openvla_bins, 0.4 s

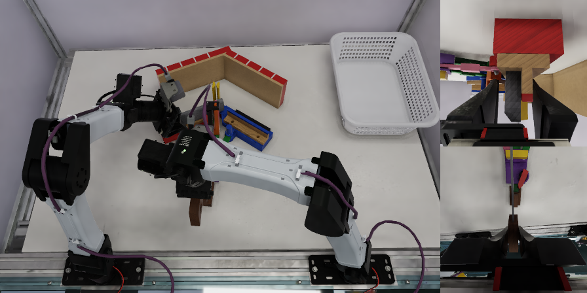R -53 107 849, 5 14 99, 100 7 -6, 22. L -113 -76 1045, 81 -5 59, -40 -78 48, 52. Camera 929, -3 -50 -87

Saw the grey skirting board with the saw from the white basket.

126 89 80 141 102 143 0 119 127 85 126 128 129 149
